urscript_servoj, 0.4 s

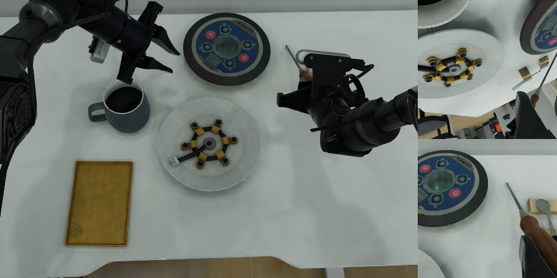R joints 22 127 -47 32 -37 -11, 436 -190 133, 77 0 -64, 0 -100 0, 21. L joints -10 142 -113 -42 63 -49, 477 72 169, 0 -63 -78, 84 -42 34, 29. Camera 8 34 863, 41 -4 -91, -5 -100 2
servoj([0.3881, 2.2169, -0.8290, 0.5606, -0.6496, -0.1946]) # right
rq_move(202) # right
servoj([-0.1772, 2.4732, -1.9754, -0.7408, 1.0971, -0.8596]) # left
rq_move(180) # left

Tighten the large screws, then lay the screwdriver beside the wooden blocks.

servoj([0.4310, 2.3969, -0.7694, 0.4718, -0.8594, -0.0284]) # right
rq_move(214) # right
rq_move(179) # left
